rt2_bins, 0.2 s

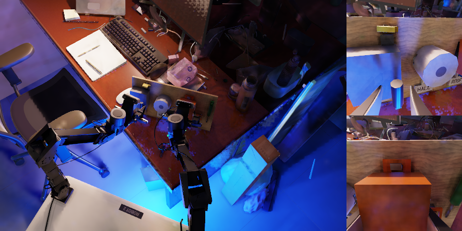R 502 -65 132, 93 10 -36, 11 -99 -1, 72. L 448 130 134, 93 -17 -31, -15 -98 8, 38. Camera -153 -269 1244, 47 19 -86, 37 -93 0

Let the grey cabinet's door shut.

0 130 128 125 129 113 129 165 128 128 128 128 128 128 145
